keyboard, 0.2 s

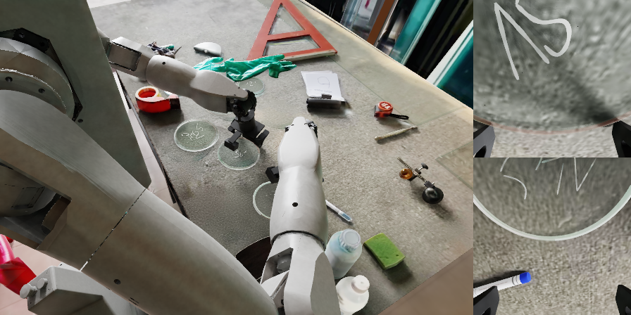R 200 737 549, 17 98 6, -37 0 93, 89. L 51 791 768, 14 97 19, -79 -1 62, 89. Camera 804, 0 76 65, 100 0 0

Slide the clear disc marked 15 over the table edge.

R> d2 r1 L> a11 s20 e4
